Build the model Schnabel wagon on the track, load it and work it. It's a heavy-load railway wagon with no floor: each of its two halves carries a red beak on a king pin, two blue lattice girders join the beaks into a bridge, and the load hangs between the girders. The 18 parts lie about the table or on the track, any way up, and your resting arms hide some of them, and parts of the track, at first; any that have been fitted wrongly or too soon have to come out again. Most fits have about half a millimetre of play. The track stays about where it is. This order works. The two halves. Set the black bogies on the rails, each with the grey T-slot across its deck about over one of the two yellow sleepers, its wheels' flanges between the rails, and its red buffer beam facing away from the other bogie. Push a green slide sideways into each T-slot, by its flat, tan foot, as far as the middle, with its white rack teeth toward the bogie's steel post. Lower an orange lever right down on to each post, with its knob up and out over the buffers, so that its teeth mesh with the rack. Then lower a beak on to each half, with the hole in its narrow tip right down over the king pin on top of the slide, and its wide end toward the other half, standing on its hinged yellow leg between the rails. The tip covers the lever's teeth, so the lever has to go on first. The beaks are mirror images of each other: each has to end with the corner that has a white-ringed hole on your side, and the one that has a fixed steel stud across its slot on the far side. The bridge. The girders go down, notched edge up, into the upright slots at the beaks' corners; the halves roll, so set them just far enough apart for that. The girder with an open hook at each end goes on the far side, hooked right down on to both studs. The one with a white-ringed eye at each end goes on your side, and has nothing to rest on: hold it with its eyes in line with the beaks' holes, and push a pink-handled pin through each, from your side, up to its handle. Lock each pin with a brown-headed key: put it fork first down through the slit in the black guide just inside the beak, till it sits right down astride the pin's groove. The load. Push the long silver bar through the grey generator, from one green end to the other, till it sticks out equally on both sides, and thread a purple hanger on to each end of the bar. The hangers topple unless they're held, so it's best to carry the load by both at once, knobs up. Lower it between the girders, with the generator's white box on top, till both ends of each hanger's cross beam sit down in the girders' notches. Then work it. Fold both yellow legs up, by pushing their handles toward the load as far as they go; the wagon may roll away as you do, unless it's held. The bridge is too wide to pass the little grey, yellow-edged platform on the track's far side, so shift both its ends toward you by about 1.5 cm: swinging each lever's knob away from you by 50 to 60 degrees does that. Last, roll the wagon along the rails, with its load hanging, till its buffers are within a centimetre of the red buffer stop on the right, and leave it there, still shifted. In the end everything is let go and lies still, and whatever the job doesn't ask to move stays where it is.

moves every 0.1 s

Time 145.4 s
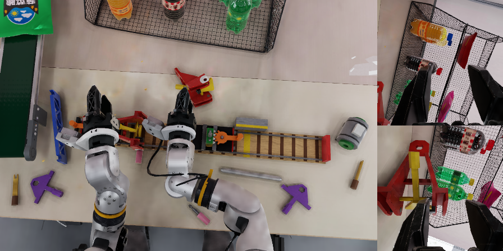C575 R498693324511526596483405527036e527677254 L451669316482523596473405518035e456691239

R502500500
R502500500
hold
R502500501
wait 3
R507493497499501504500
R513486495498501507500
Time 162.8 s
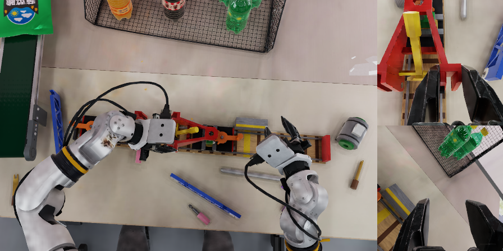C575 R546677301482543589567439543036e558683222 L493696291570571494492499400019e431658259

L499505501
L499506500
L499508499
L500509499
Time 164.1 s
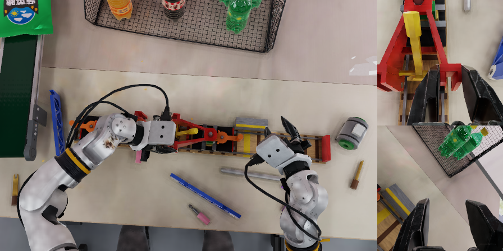C575 R546677301482543589567439543036e558683222 L493700291570571494492500400019e432660259

hold
hold
L506500499
L512498499
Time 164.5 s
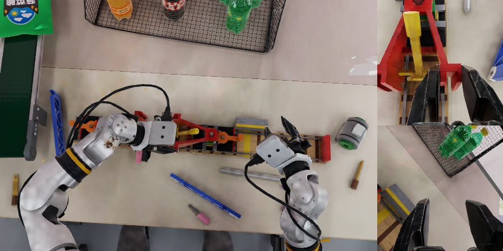C575 R546677301482543589567439543036e558683222 L494700291570571494492500400019e433661259

L517498499
L518499500
L519499500
L520499500
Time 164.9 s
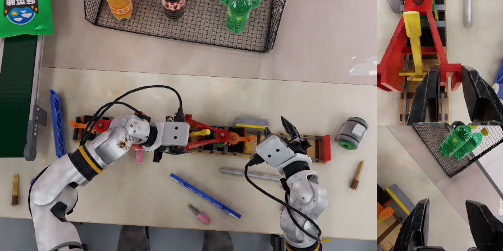C575 R546677301482543589567439543036e558683222 L501700291570571494491500400019e437661261

L519499500
L520499499
L519499500
L519499500
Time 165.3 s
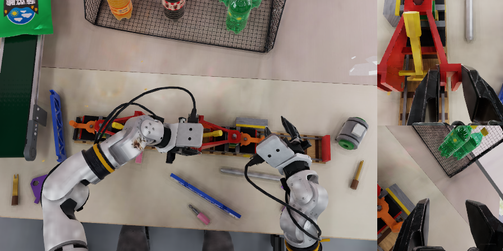C575 R546677301482543589567439543036e558683222 L508700290570571494491500400019e442662263

L512499500
L510499500
L510499500
L512499500
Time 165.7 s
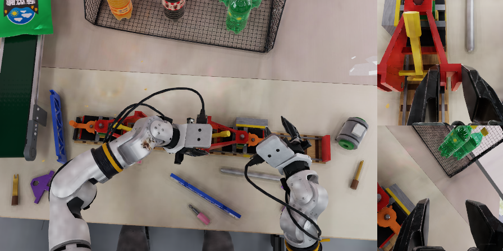C575 R546677301482543589567439543036e558683222 L512700290570571494492500400019e445662264

L508499500
L507499500
L507500500
L509500500
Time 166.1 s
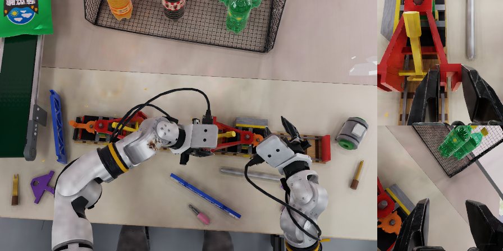C575 R546677301482543589567439543036e558683222 L515700290570571494492500400019e448662265

L508500500
L506500500
L502500501
hold
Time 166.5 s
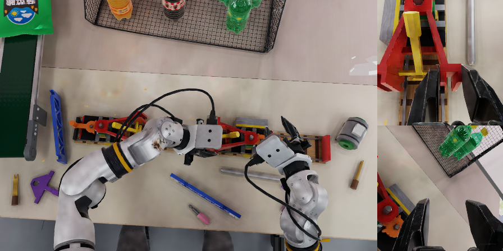C575 R546677301482543589567439543036e558683222 L517700290570571494492500400019e450662265

hold
hold
L500500501501500501514
L500500501501500501512
L500500500501500500510
